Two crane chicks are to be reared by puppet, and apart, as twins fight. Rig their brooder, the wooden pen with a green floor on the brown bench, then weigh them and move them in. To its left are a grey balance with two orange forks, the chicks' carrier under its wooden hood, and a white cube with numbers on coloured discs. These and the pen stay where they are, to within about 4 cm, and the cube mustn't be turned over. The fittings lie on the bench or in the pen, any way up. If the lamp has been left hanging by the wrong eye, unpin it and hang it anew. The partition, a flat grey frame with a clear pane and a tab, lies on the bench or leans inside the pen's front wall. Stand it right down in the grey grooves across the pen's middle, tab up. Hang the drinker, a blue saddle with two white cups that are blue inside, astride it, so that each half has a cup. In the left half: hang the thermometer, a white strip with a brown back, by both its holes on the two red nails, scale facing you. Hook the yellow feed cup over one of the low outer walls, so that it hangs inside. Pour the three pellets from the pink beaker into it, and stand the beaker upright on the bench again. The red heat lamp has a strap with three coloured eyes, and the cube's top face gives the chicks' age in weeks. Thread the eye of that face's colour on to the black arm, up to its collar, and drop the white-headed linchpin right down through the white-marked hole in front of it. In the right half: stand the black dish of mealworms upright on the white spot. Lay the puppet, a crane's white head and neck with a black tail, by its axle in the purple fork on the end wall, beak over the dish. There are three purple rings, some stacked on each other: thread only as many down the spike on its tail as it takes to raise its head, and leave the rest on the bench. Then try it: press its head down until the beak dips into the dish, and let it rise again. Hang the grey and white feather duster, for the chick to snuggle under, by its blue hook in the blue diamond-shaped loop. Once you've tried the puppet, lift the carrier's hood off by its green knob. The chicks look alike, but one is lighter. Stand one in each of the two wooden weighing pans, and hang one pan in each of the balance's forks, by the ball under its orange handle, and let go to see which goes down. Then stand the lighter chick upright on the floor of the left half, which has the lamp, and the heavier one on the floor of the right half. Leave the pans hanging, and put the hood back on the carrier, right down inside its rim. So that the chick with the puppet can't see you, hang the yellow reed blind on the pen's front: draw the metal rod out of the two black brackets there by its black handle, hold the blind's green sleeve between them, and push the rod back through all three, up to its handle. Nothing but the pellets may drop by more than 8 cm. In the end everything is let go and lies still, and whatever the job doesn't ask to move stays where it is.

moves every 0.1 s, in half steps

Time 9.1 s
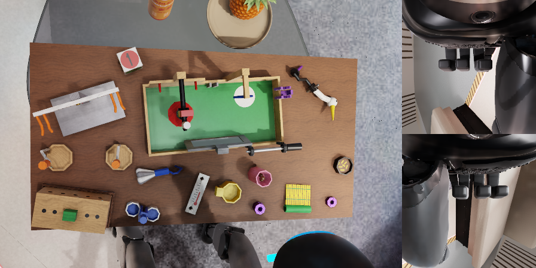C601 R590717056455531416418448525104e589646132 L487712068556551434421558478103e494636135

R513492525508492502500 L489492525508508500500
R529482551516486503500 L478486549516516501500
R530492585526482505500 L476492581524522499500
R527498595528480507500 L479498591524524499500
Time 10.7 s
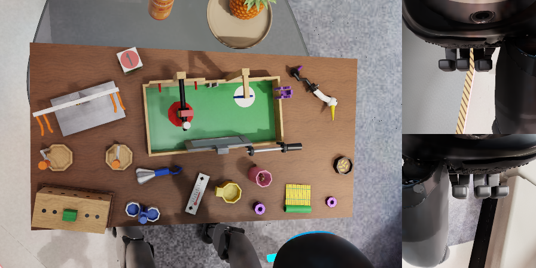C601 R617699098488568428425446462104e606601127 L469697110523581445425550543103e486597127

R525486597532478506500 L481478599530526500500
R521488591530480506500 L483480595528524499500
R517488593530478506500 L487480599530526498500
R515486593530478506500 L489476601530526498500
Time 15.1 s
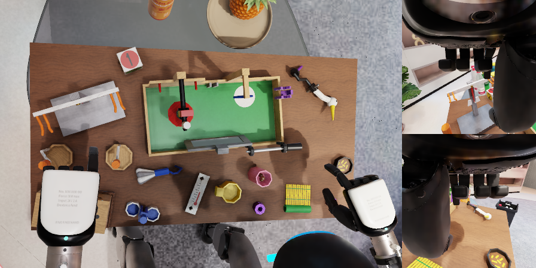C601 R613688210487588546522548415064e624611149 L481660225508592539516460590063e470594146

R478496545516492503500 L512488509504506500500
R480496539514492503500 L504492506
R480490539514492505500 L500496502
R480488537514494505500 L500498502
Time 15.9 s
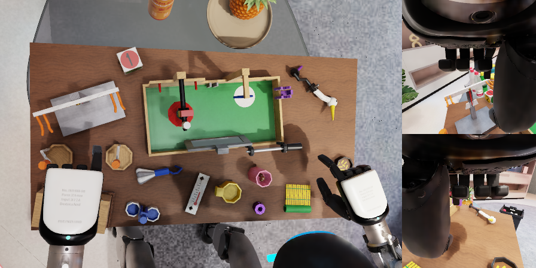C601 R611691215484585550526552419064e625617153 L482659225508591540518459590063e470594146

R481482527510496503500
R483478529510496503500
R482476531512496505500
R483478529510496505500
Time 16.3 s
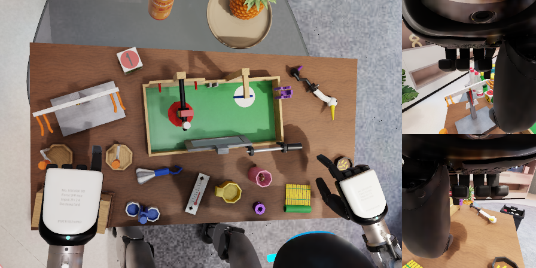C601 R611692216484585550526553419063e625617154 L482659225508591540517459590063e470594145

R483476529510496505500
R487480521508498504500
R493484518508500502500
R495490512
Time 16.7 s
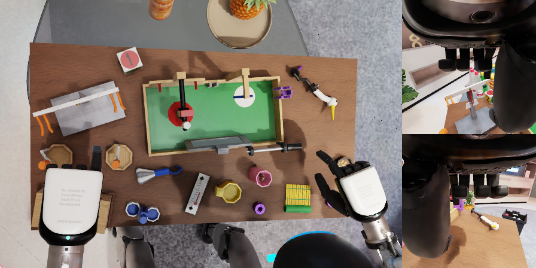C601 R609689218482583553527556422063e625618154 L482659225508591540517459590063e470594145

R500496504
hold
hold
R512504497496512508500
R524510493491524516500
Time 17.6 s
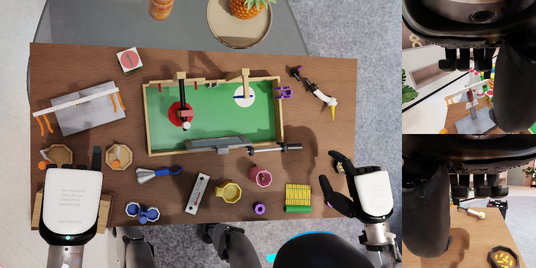C601 R616691217482583552496552415063e624620151 L482659225508591540517459590063e470594145

R539520484483536523500
R539520484485536523500
R539518486485536523500
R539520484485538523500
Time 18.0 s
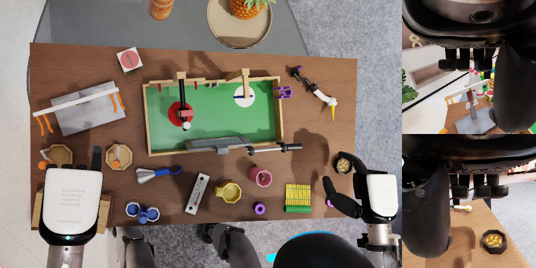C601 R622694216481584550471544415063e623621149 L482659225508591540517459590063e470594145

R539520484485538523511
R539518484485538523511
R539518486485536525507
R541516486485536523507
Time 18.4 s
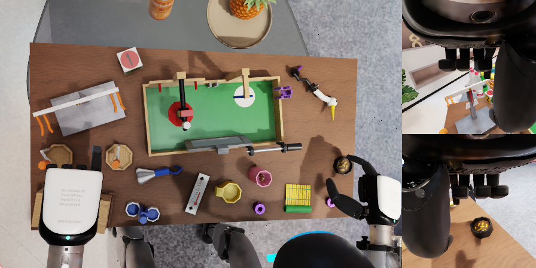C601 R628697213480586547447531421066e622622147 L482659225508591540517459590063e470594145

R541514488487536523505
R541514488487538523500
R541516486485538523500
R541516488485538523500
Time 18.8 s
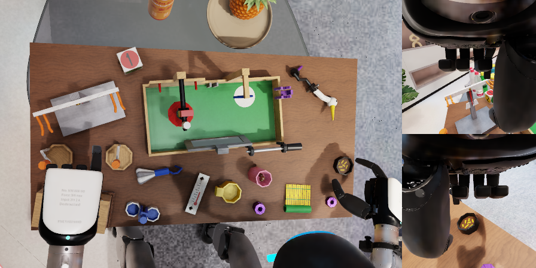C601 R635699211478586545427516434066e622622146 L482659225508591540517459590062e470594145

R539514488487536523500
R535512488489532521500
R528510491491524514500
R518512497492516508500
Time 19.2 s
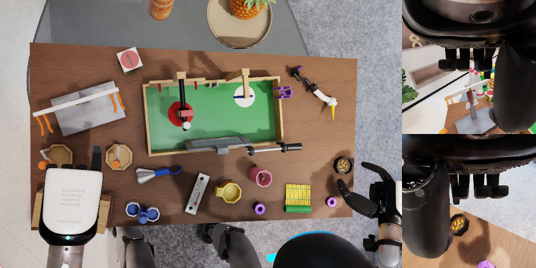C601 R640701210476586545415504447066e622622146 L482659225508591540517459590062e470594145

R510516501496510504500
R504516504496504502500
R502520498494502502500
R506524492492504502500
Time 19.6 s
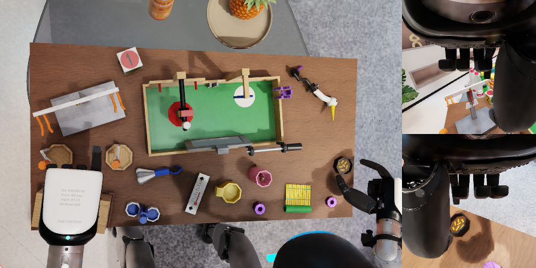C601 R640703212476586545413501450066e622624147 L482659225508591540517459590062e470594145

R506522494494506502500
R506516492
R505512490
R505508490
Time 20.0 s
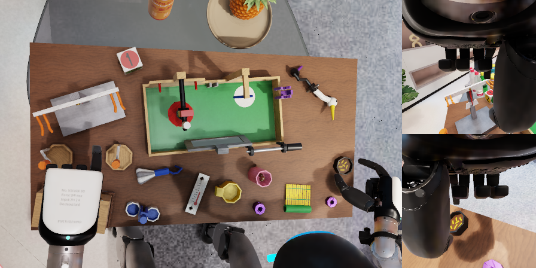C601 R640705212476586545412500452066e622626148 L482659225508591540517459590062e470594145

R504506492
R504504492
R504504494
R502504494
R502502496
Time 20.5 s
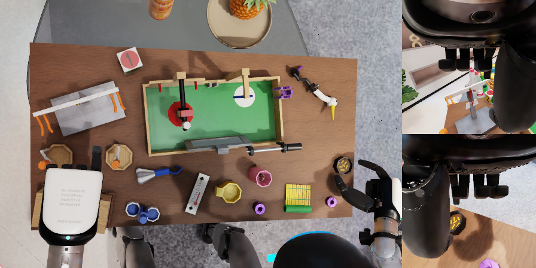C601 R640706211476586544412500453066e622626148 L482659225508591540517459590062e470594145

hold
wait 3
R498508504
R498514508
R496518506
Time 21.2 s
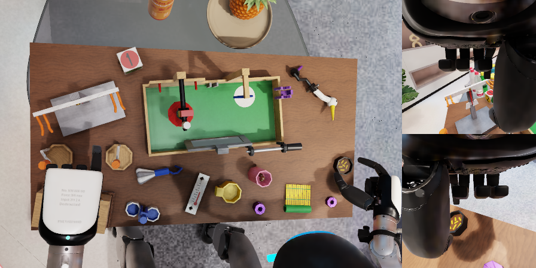C601 R640707213476586545412500453066e621627148 L482659225508591540517459590062e470594145

R496516498
R496514498
R496514502
R494518502
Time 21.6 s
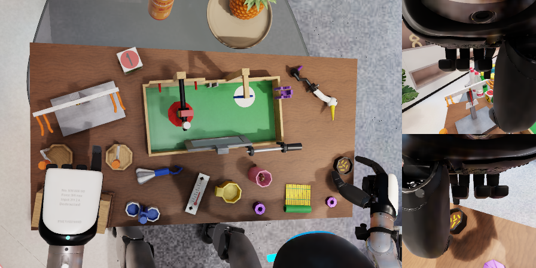C601 R640709214476586545412500453066e621629149 L482659225508591540517459590062e470594145

R496518500
R496512498
R498506498
R496502500500498500460
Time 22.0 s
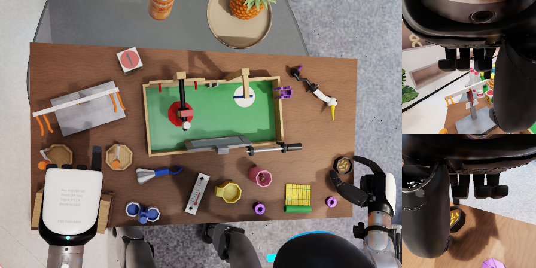C601 R640711214476586544412499453057e621631150 L482659225508591540517459590062e470594145

R496502500500498500460
R496502500500500500460
R496500502500500500460
R496502500500500500460
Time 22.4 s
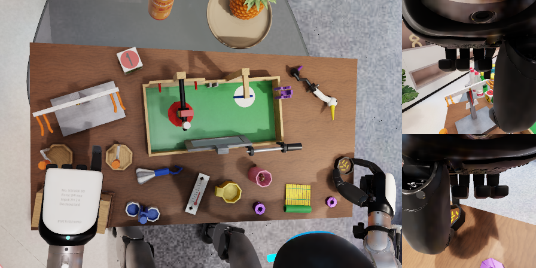C601 R640711213476587544412500453047e620631150 L482659225508591540517459590062e470594145

R498502500500500500460
hold
hold
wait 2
R498478498
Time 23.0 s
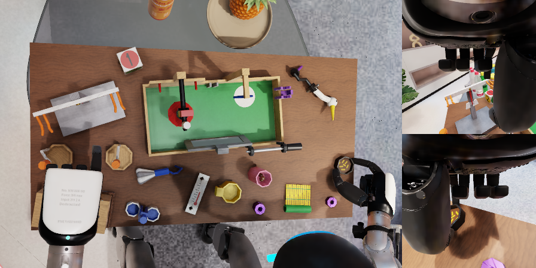C601 R640711213476587544412500453047e621630149 L482659225508591540517459590062e470594145

R498456500
R491426514512496495490
R486404541527492487490
R469396554537486482490
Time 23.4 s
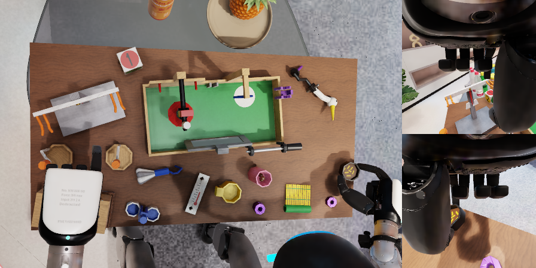C601 R638701212479587545414505450047e622622146 L482659225508591540517459590062e470594145

R459396556541482478490
R443400555543482478490
R434404551541480478490
R418412550539480478490
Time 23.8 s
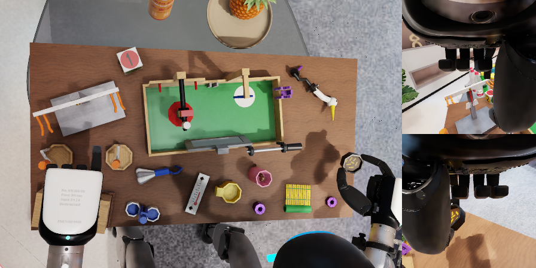C601 R628686219484577561422528444047e621618143 L482659225508591540517459590062e470594145

R410418551537480478490
R410438545531484484490
R416456536523486489490
R420466532518488491490
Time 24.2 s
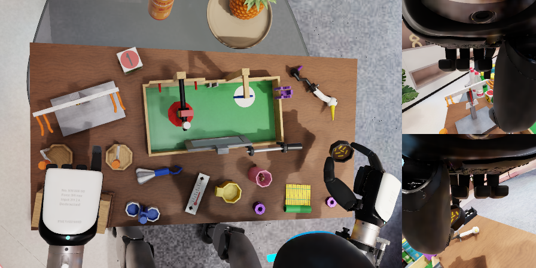C601 R614676227485568572430545444047e621621144 L482659225508591540517459590062e470594145

R418474532514490493490
R417482530510492496490
R415486530510494496490
R415496528504496498490
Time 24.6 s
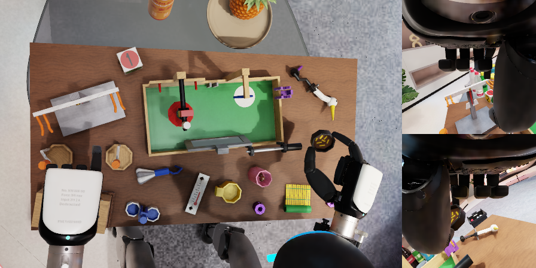C601 R601674234485564576433550445047e620630149 L482659225508591540517459590062e470594145

R415504528
R419510526498498502490
R421520528494502504490
R423526530490504506490
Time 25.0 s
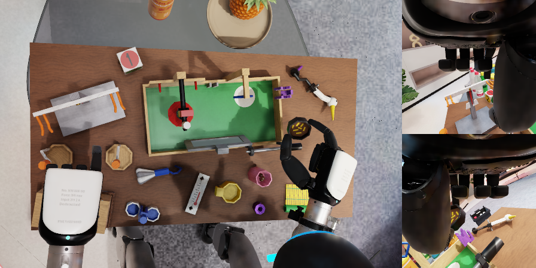C601 R587677241484564575430547446047e613645156 L482659225508591540517459590062e470594145

R425530530488504507490
R435536531484508507490
R442542535481512511490
R455534526484510509490
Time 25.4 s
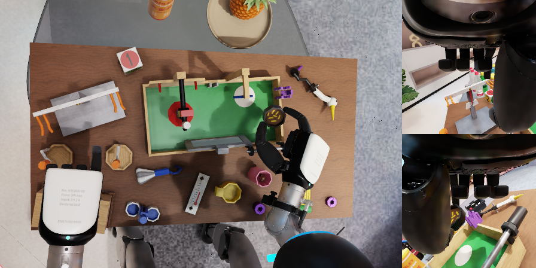C601 R576683247485570570423536447047e600657166 L482659225508591540517459590062e470594145

R463542528481512511490
R462546536477516515490
R471528529485512513490
R485528525485514511490
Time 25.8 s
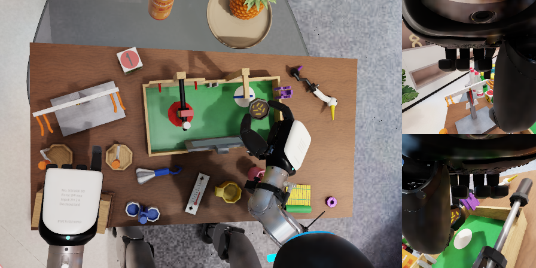C601 R572692251486578561416523451047e588660174 L482659225508591540517459590062e470594145

R484528531485516513490
R480530537483518517490
R484530533483516515490
R487516523491510510490
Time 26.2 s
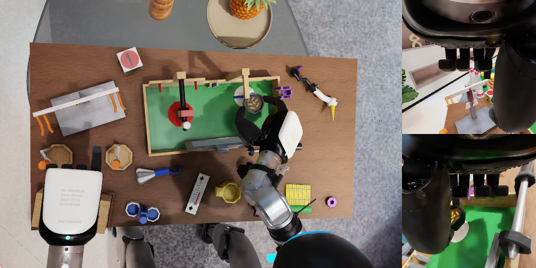C601 R571699255486584553409511459047e581660180 L482659225508591540517459590062e470594145

R485510523492508508490
R483506527495506510490
R481502529495506510490
R481496523500502508490
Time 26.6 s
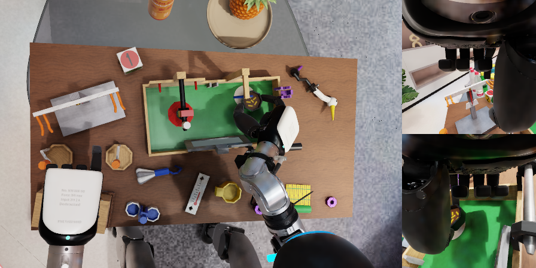C601 R571704257486587547406504465047e577658184 L482659225508591540517459590062e470594145

R481492521502500506490
R479490523504500506490
R479490525504500506490
R477492525504500506490
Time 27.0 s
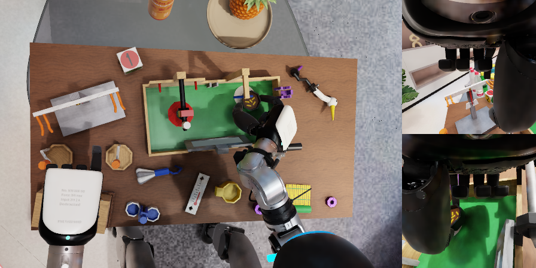C601 R571707257486589544405501468047e576658185 L482659225508591540517459590062e470594145

R477492525504500506490
R477486523506498506490
R479480523508496504490
R477474523508494504490
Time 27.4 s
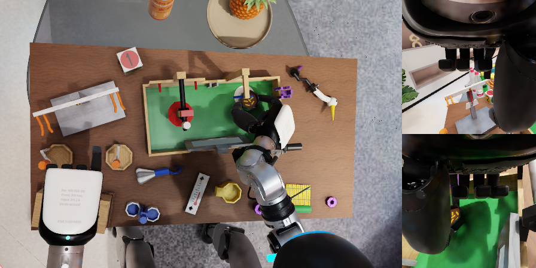C601 R571709257485589543405499470047e575657186 L482659225508591540517459590062e470594145

R479474523508494502490
R479476521508494502490
R479476521508494502490
R483480517508496502490
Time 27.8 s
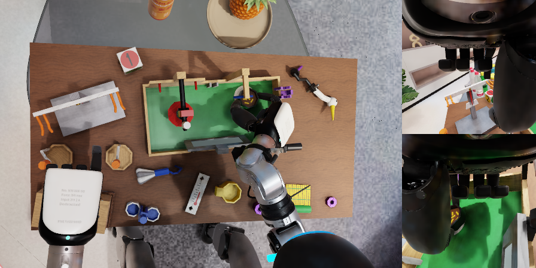C601 R570707259484588544405499469047e575657187 L482659225508591540517459590062e470594145

R489484513506496502490
R492488508
R492494504
hold
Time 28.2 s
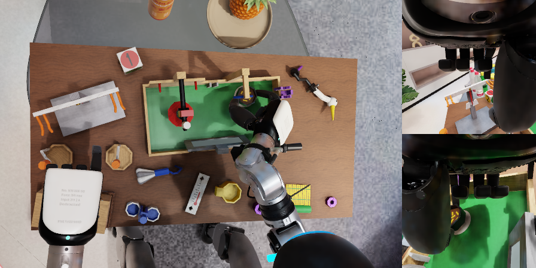C601 R568706260483587546406499467047e575657187 L482659225508591540517459590062e470594145

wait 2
R504506500498502496490
R504512500494502494490
R508518500494502492490
R510520498496500494490
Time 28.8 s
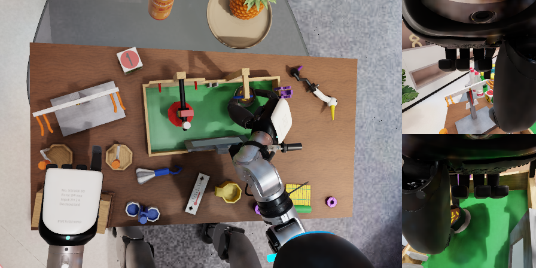C601 R568708260485589543406500467047e574656189 L482659225508591540517459590062e470594145

R508520498
R502518498
R504516496
R504512496
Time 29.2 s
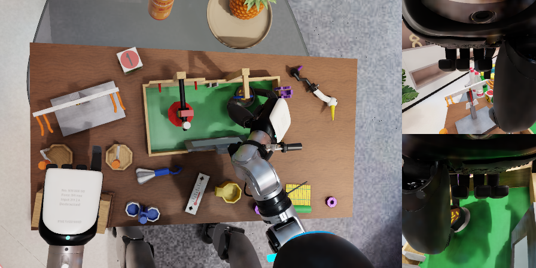C601 R568709261485588545406501467047e574656189 L482659225508591540517459590062e470594145

R506512492
R506512492
R505512490
R505512490494500498490
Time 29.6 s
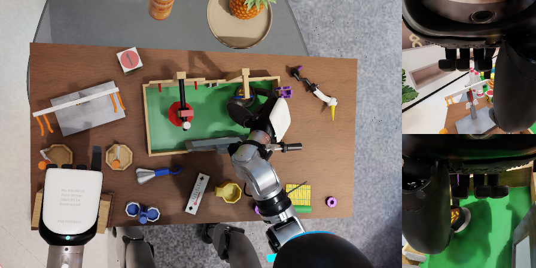C601 R568709261485588545406501467047e574656189 L482659225508591540517459590062e470594145

R505512490
R503512490
R504510492
R504510492
R502510492
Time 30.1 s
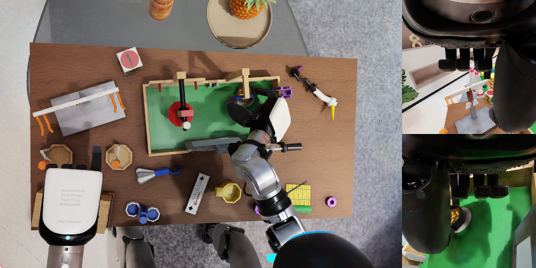C601 R568709262485588545406501467047e574656189 L482659225508591540517459590062e470594145

R502508492
R504508492
R502508492
R502508492
R502508492
R502508492
R502508492
R502508492
R502508492
R502506494
R502506494
R502508494
R502506494
R502506494
R502506494
R502506494
R504504492
R505500490
R503500490
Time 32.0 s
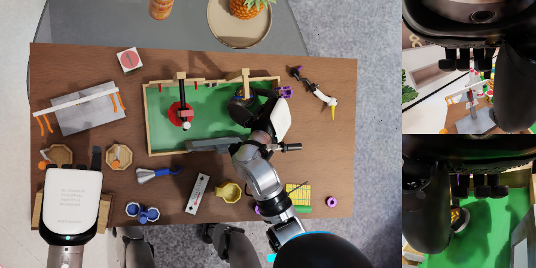C601 R569709261485589544406501467047e574656189 L482659225508591540517459590062e470594145

R504502494
hold
hold
R502502498500502500526 L521518489502496492500
R502502498500502500526 L545534478505494482500
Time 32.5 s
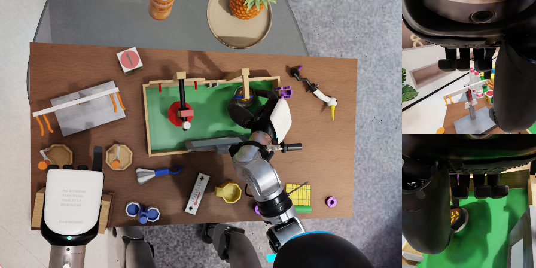C601 R569709260486589543406501467051e574656188 L483660225510590541515458589062e470595145

R502502498500502498519 L559544469505494478500
R496496504502500500507 L562548465501496478500
R498496504502500500505 L566552463499496482500
R496496504 L568550463499498484500
